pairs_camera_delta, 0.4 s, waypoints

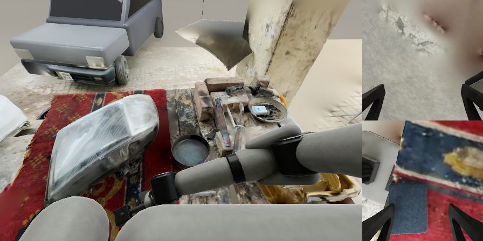R -99 318 584, -21 74 63, -39 -66 64, 63. L -478 576 509, -33 79 52, 71 -16 69, 89. Base. Camera 661, -1 -69 -72

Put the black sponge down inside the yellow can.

R: position x=+2 y=+2 z=-5 rotation rx=-0.8 ry=-0.3 rz=+0.2 grip=+1 | base forward=+0 left=+0 turn_left=+0.0
